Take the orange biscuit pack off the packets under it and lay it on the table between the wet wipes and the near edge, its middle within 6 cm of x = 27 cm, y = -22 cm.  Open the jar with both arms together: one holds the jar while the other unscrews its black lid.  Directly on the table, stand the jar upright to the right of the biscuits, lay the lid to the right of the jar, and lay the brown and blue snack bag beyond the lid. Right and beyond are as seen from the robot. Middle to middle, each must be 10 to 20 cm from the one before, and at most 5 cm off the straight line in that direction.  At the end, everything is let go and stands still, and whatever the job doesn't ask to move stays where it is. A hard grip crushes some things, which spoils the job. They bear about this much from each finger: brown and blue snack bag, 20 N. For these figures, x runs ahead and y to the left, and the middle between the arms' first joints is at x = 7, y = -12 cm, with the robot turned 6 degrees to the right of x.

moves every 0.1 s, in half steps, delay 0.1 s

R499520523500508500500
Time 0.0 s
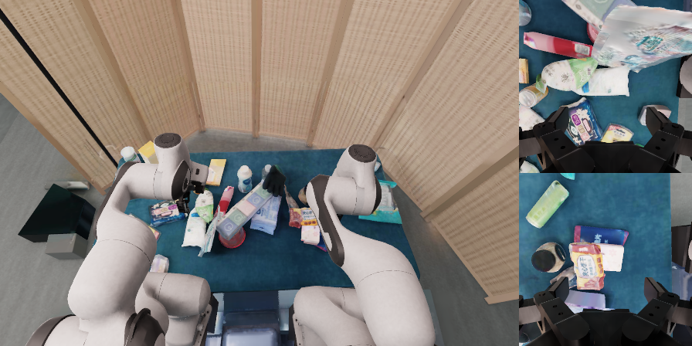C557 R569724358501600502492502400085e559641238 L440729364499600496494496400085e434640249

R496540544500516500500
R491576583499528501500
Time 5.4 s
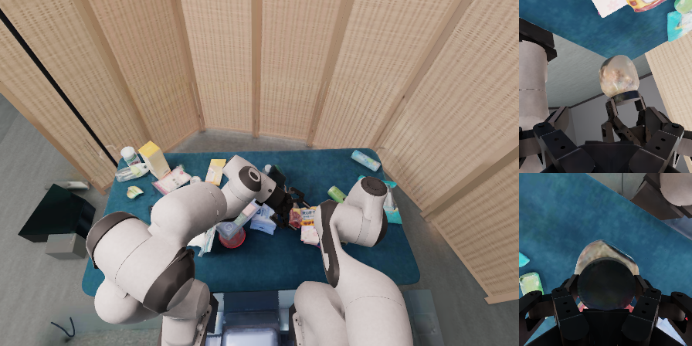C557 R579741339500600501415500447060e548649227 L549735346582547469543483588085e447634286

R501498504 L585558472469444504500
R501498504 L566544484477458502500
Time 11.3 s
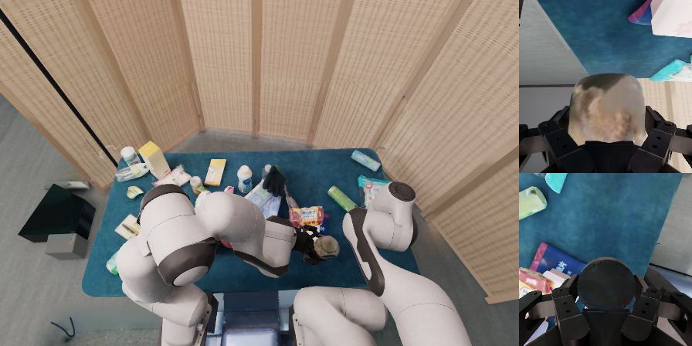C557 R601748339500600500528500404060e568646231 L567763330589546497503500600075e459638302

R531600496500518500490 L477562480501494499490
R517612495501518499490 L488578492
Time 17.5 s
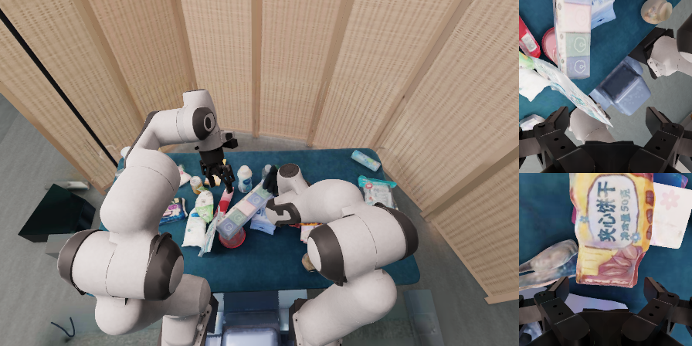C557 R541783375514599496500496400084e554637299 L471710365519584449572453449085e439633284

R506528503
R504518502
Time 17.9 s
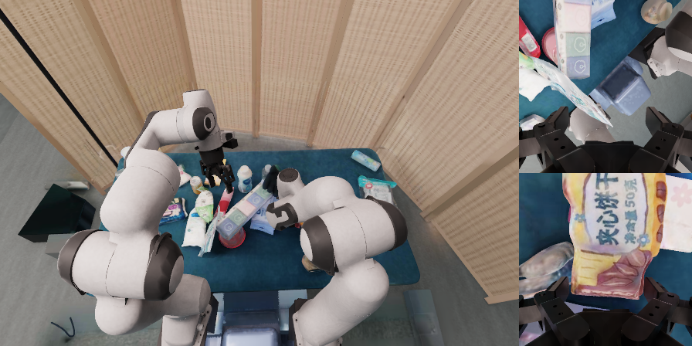C557 R541787375514599497500497400081e552638302 L471710365519584449572453449085e439633284

R501504501500500500469
R501502501500500500478
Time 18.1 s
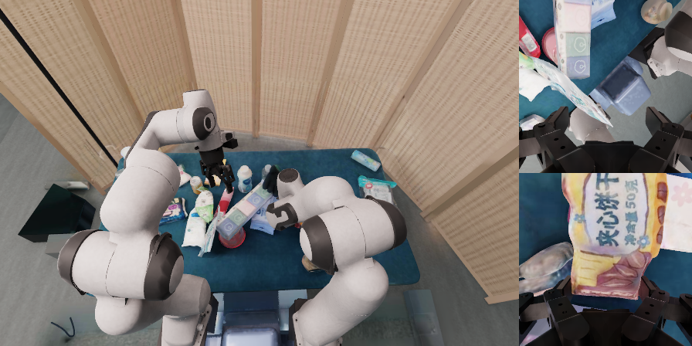C557 R541787375514599497500497400067e552638303 L471710365519584449572453449085e439633284

R500502500500500500483
R500502500500500500483
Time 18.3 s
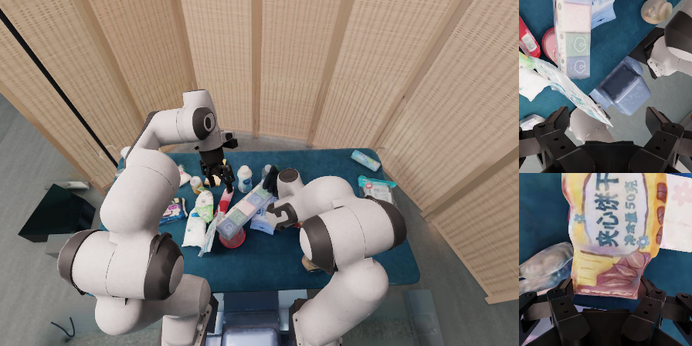C557 R541787375514599497500497400067e552638303 L471710365519584449572453449085e439633284

R501484499500500500483
R500466497
R500430492
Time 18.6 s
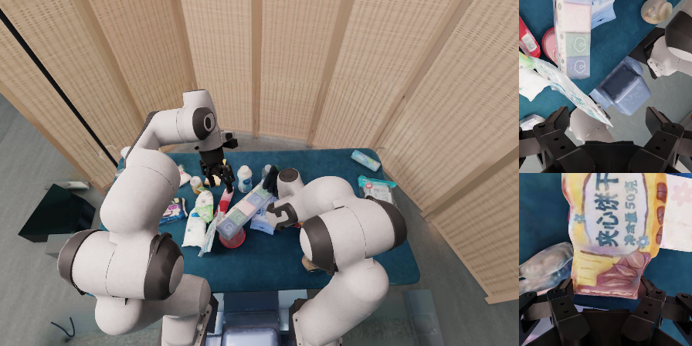C557 R541784375514599496500496400067e553637300 L471710365519584449572453449085e439633284

R501410486
R502418482
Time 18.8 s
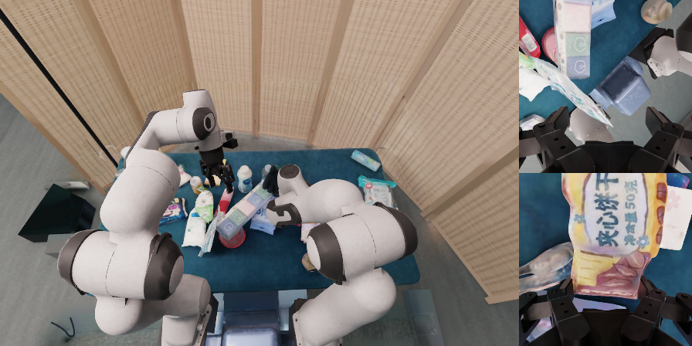C557 R541775374514599497500497400067e557635293 L471710365519584449572453449085e439633284

R502440485
R500478492
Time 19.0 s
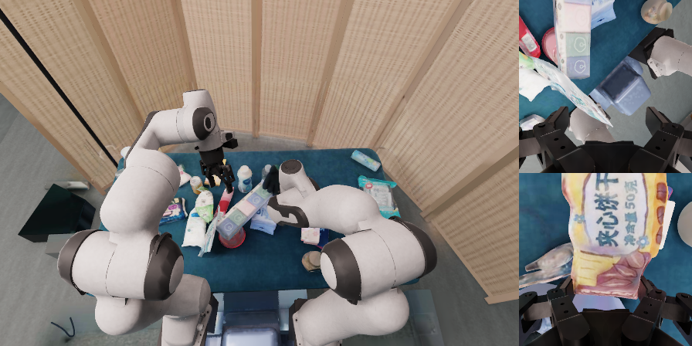C557 R541768373514599496500496400067e561634287 L471710365519584449572453449085e439633284

R500496497
hold
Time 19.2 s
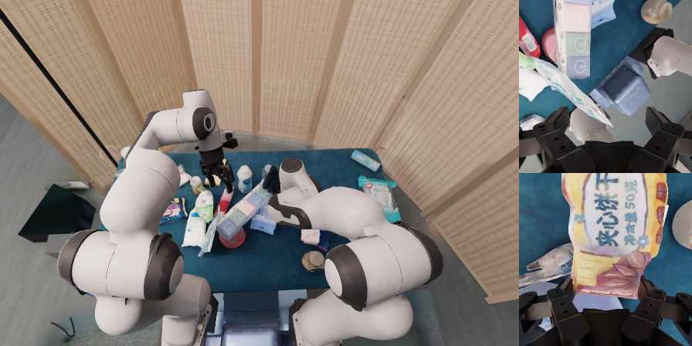C557 R541768372514599496500496400067e562634285 L471710365519584449572453449085e439633284

hold
hold
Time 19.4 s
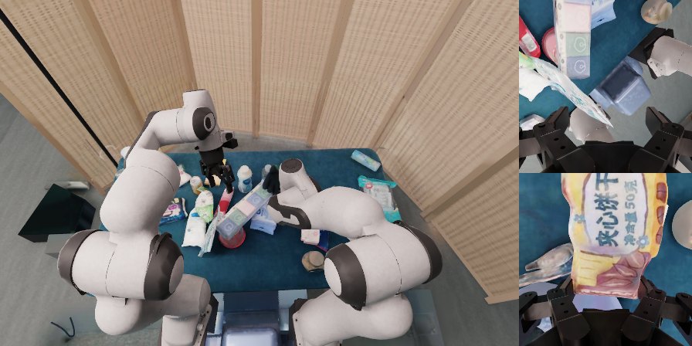C557 R541768372514599496500496400067e561634285 L471710365519584449572453449085e439633284

hold
hold
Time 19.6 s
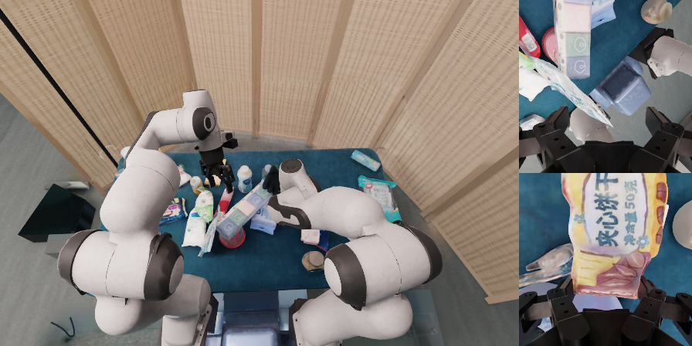C557 R541768372514599496500496400067e561634285 L471710365519584449572453449085e439633284

R483500478501498501490
R465498456501498504490
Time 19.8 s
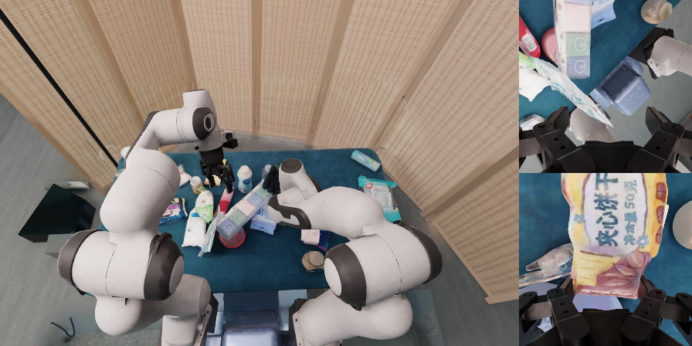C557 R541768371514599497500497400067e562633284 L471710365519584449572453449085e439633284

R436498420502498509490
R423500403501498510490
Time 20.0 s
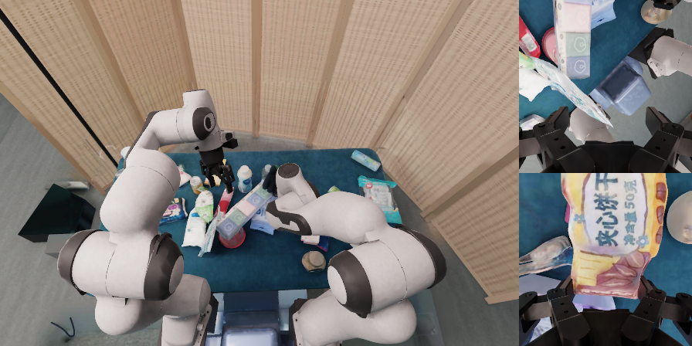C557 R535768364512599498501497400067e564633279 L471710365519584449572453449085e439633284

R416502395501498510490
R418500397501500510490
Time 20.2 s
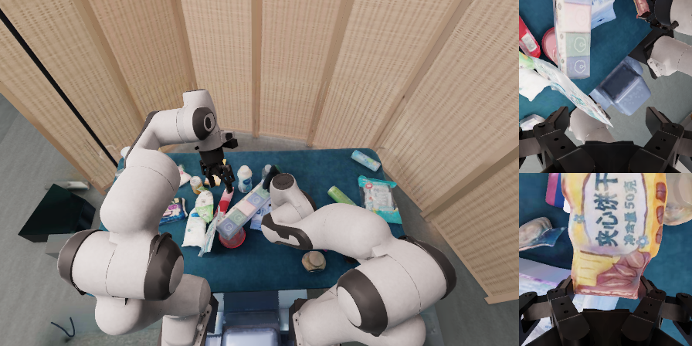C557 R526768353508600498503498400067e567633273 L471710365519584449572453449085e439633284

R421502404502500511490
R424508404502498511490
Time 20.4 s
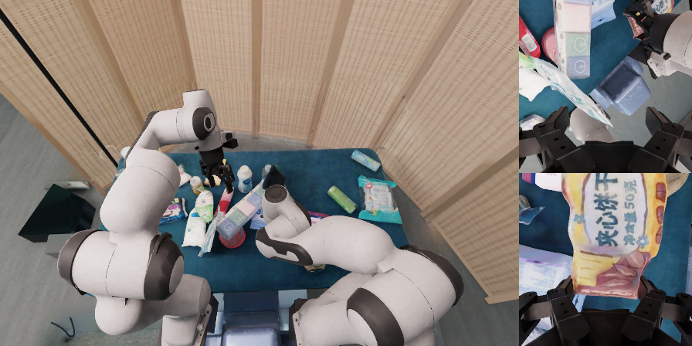C557 R518768343505600499503499400067e570634268 L471710365519584449572453449085e439633284

R437530422502498509490
R448546436
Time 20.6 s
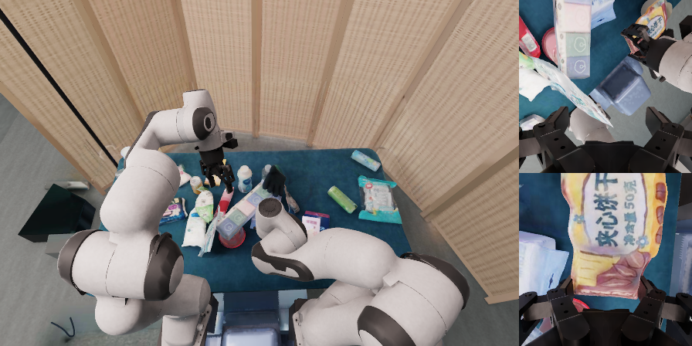C557 R511770334501600500504500400067e570634267 L471710365519584449572453449085e439633284

R469576466
R480594481500500503490
